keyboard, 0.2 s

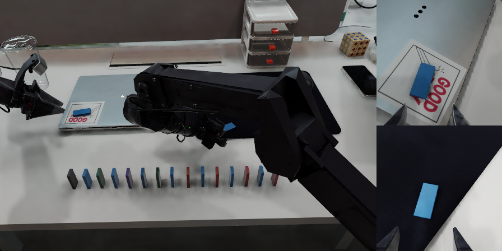R 47 472 511, 59 62 52, 65 2 -76, 46. L -333 450 570, 73 61 29, 48 -16 -87, 40. Camera 520, -2 68 74, 100 3 0

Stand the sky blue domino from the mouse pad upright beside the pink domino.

R> a1 f4 w4 i1 l2 L> d2 f4 w4 i3 e3 j1
